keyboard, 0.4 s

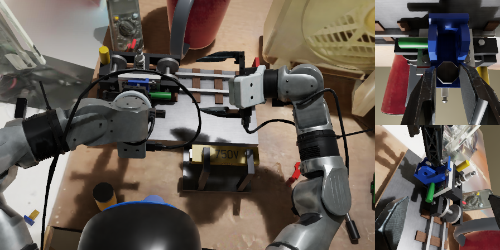R 77 542 366, -92 37 16, -13 -66 74, 81. L -40 588 367, 2 72 69, -100 0 2, 19. Camera 716, 8 88 47, 100 -9 0

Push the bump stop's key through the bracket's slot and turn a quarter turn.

L> w2 x19
